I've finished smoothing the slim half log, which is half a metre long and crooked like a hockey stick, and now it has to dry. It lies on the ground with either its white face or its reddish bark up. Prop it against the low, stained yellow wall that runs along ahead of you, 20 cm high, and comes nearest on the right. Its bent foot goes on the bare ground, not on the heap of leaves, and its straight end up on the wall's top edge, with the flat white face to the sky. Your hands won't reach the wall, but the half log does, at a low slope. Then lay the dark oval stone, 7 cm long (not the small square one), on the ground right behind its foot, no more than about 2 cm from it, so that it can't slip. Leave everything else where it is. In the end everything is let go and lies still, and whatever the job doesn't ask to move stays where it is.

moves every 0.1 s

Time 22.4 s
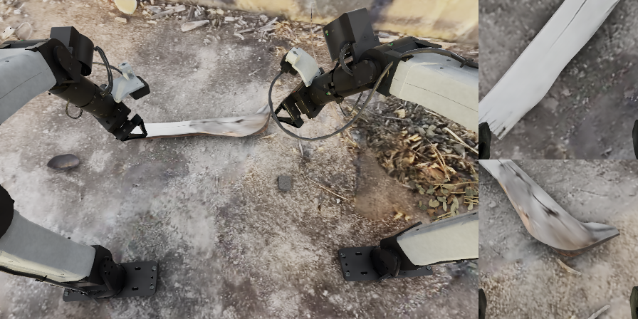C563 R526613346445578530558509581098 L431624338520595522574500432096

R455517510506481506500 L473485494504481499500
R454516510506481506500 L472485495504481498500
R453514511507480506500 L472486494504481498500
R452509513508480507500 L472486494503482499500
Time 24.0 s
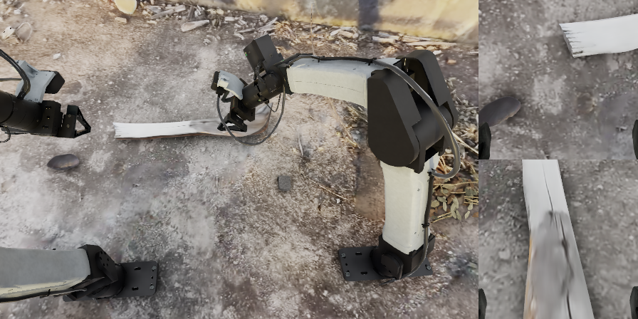C563 R487633356427569503507502600098 L401613328504593537600498492096

R490503496499494502500 L488489498502493501500
R490502496499495502500 L489488499503494501500
R490502495499495501500 L489487500503494501500
R490502495499495501500 L490486501504494501500
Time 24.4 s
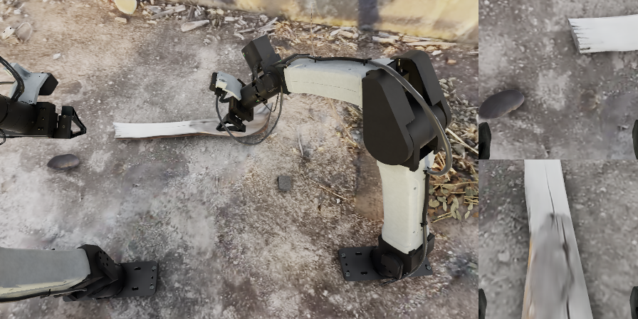C563 R485634356427568502504502600098 L399613327503593536600497498096

R491502496499496501500 L491486502504495502500
R494502496498497501500 L492486502504496502500
R495501495498497501500 L493486503504497502500
R495501495498497501500 L494487503503498502500
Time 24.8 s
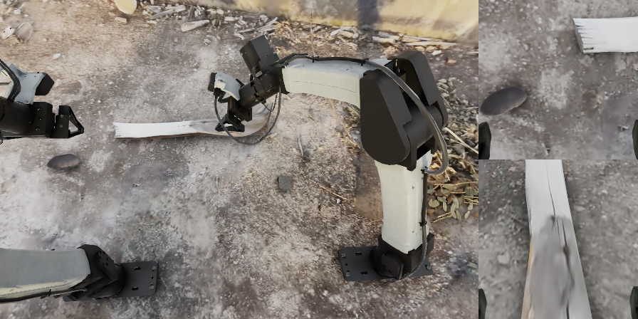C563 R484634356427568501503501600098 L398612326503593537600497500096

R495501496498497501500 L495488504503498502500
R495501496499497501500 L495488504503498502500
R496501496 L495489504503498502500
R497501496 L495490503503499502500
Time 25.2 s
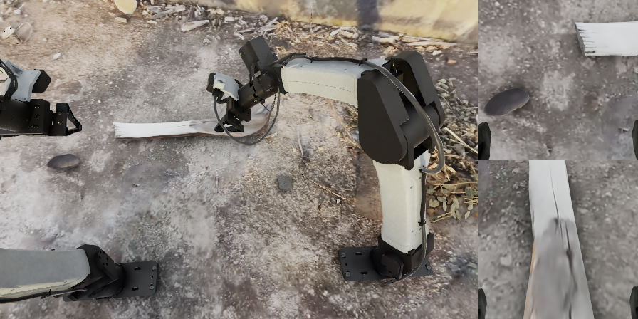C563 R483634355426568499501502600098 L397611327501592538600498501096

R498500498 L497494501
L498497500
hold
hold
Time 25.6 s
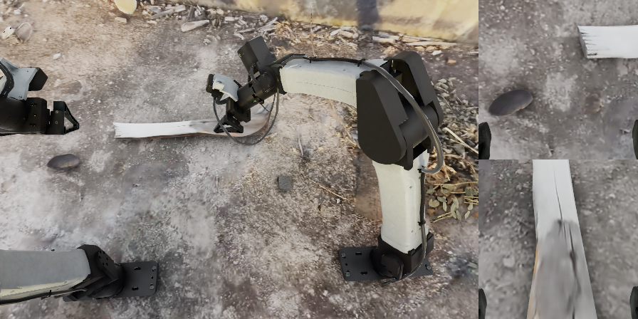C563 R483634355426567498500503600098 L397610327500592539600499502096

hold
R499503500
R497506500
R491516500
R486524500
R488521501
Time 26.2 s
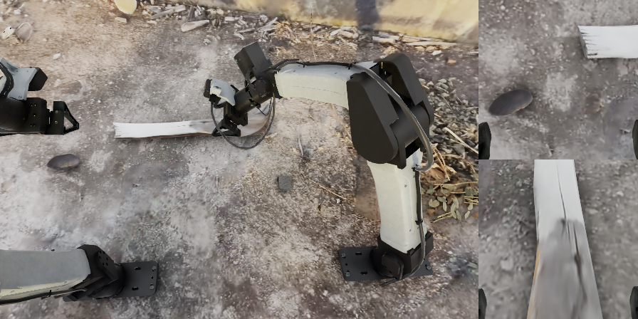C563 R481638354426568497499503600098 L396610327500592539600499502096

R489519502
R491514505501503501500
R491513506501503501500
R492514505501503500500
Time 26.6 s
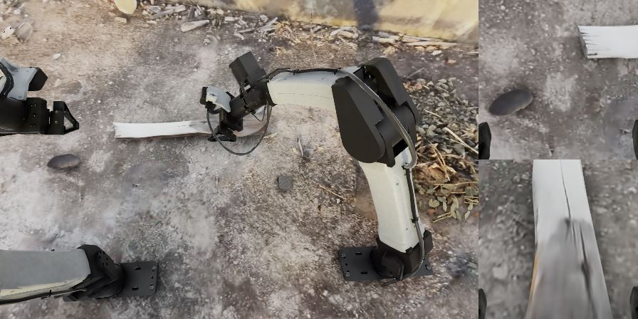C563 R478645353426567496498504600098 L396610327500592539600499502096

R493513504
R494507505502503500500
R495505506502503500500
R496505507502503500500
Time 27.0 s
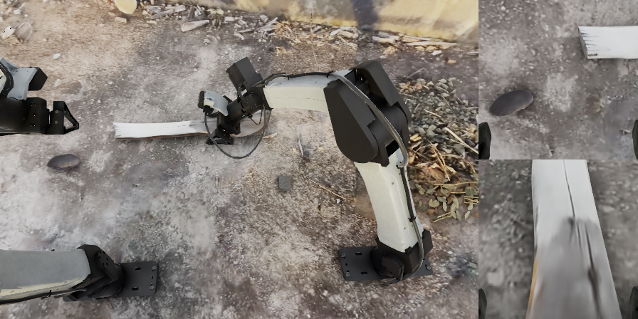C563 R476647353426567495497504600098 L396609327500592539600499502096

R496508506501503500500
R496507506501503499500
R496506505501503499500
R497503505502503500500
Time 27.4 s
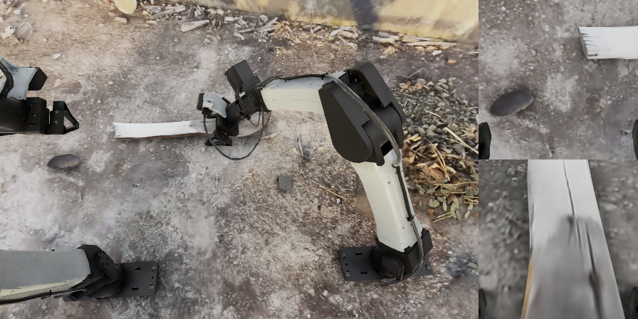C563 R475649353426567495497504600098 L396609327500592539600499502096

R498502506502503500500
R499502506501503499500
R501503504501503499500
R501503504501503499500
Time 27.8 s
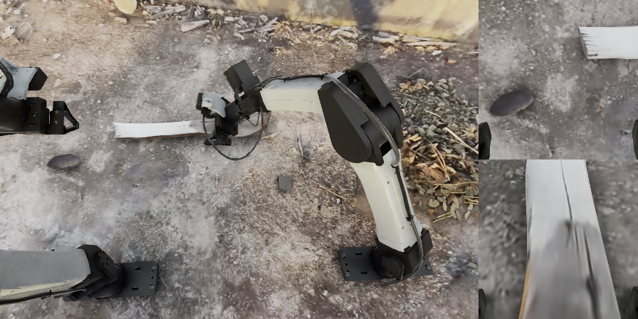C563 R474649353425566496497503600098 L396609327500592539600499502096

R501503504500503499500
R501503503
R501503501
R501502501
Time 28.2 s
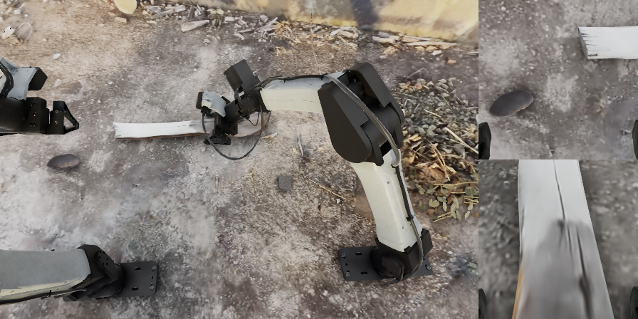C563 R474649354426567498500503600098 L396609327500592539600499502096

R501502500
R501502499
R501502499
R501502499
R501502499
R501502499
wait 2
R501501499500500500460
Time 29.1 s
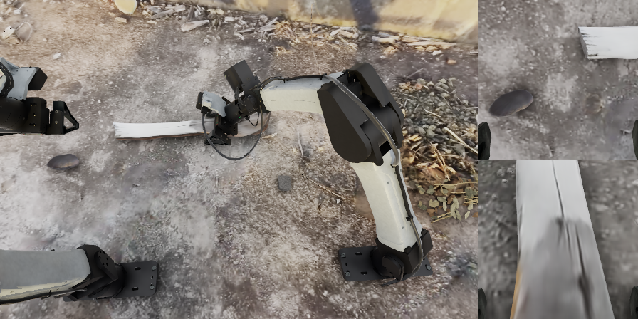C563 R474650354426567498500503600089 L396609327500592539600499502096

R501500499500500500460
R500500500500500500460
R500500499500500500460
R500499499500500500460
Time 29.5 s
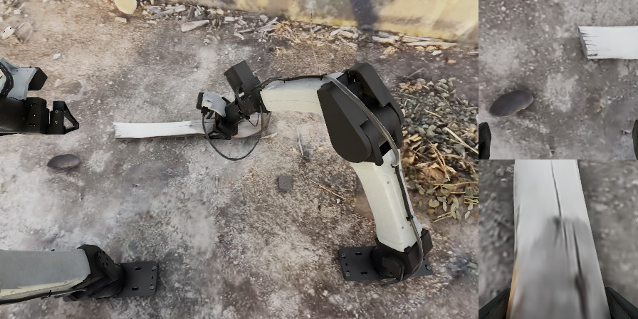C563 R474650355426567499500502600061 L396609327500592540600499502096

R500499499500500500460
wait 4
R500497499
R500494499
R500484499499500502490
R500475499499500503490
R500457499499500506490
R500440499499500508490
R499427500500499510490
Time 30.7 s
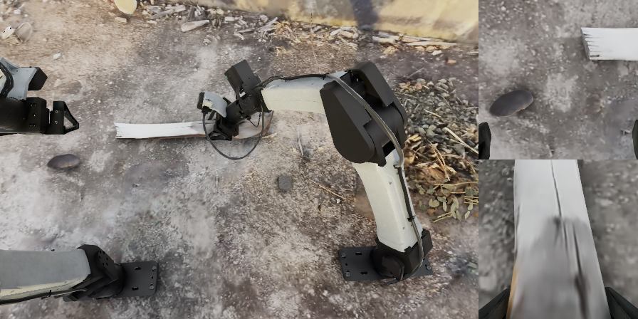C563 R476649353427568496502507600061 L396609327500592540600499502097

R495417503502498513490
R491423506504498515490
R490427509506498515490
R490431512507498515490
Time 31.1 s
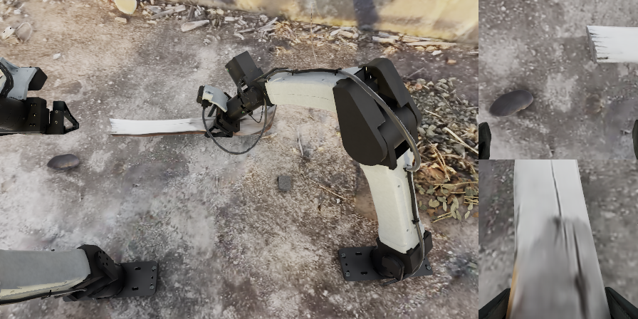C563 R476642351426567494502511599061 L396609327500592540600499502097

R491435512507498514490
R490434513508498514490
R490435513509498514490
R489436513509498514490
